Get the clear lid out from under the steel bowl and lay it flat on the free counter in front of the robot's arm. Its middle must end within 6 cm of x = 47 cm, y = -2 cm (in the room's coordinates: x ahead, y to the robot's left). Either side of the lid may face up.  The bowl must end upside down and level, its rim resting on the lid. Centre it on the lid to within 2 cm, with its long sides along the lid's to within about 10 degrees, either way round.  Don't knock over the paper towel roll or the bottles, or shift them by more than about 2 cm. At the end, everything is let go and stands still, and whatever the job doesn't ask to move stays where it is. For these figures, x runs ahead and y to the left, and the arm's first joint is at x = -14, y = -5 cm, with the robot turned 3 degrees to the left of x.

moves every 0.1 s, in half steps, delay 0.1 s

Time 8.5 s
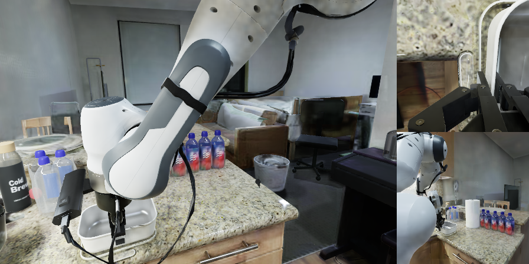C514 R449596360493598519464480591008e545465320

R502500499499500498495
R502500499499500498495
R502500499500500500495
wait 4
R505474502
R508450503
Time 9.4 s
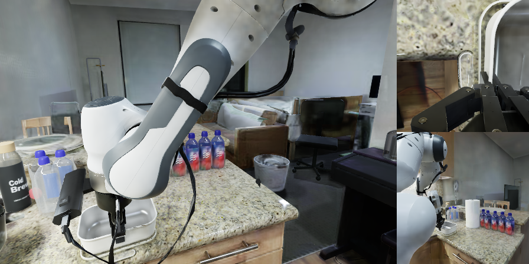C514 R449596360493598519464480591005e546464320

R540426515499492498495
R570412527499484498495
R595430536498478496495
R609454536500474496495
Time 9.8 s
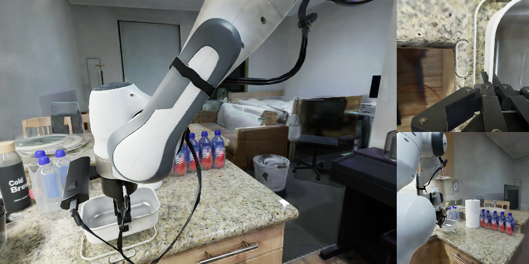C514 R453588362491598518460480589005e551460319

R609478531500472496495
R575490518499480498495
R565494516499480503495
R562494520499478503495
